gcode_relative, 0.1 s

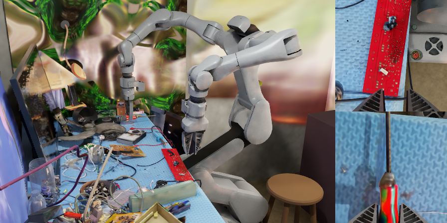R 479 -352 45, -1 -1 -100, -8 100 -1, 25. L 395 339 131, 1 -17 -98, -100 -4 0, 27. Camera 965 1626 817, -32 -88 -34, -94 34 0

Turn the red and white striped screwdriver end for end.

T1 G91 G1 X-16.3 Y1.1 Z11.4 A0.0 B0.0 C0.0 S0.0
T2 G91 G1 X0.0 Y0.0 Z0.0 A0.0 B0.0 C0.0 S27.5
